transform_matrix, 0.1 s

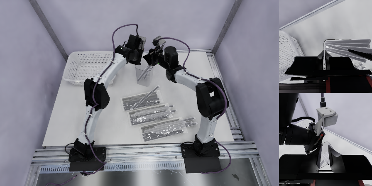R 498 -42 241, 75 65 -11, 64 -76 -9, 22. L 516 11 172, 63 -26 -73, -39 -92 -2, 2. Camera -186 -9 937, 52 2 -85, -3 -100 -4
right matrix: 0.140 0.641 0.755 0.498 0.001 -0.762 0.647 -0.042 0.990 -0.089 -0.107 0.241; gripper: 0.022
left matrix: 0.669 -0.395 0.629 0.516 -0.301 -0.919 -0.257 0.011 0.680 -0.017 -0.733 0.172; gripper: 0.002

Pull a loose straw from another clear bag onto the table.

right matrix: 0.126 0.645 0.753 0.496 0.002 -0.760 0.650 -0.043 0.992 -0.081 -0.097 0.248
left matrix: 0.661 -0.379 0.648 0.523 -0.276 -0.925 -0.260 0.010 0.698 -0.007 -0.716 0.171; gripper: 0.000
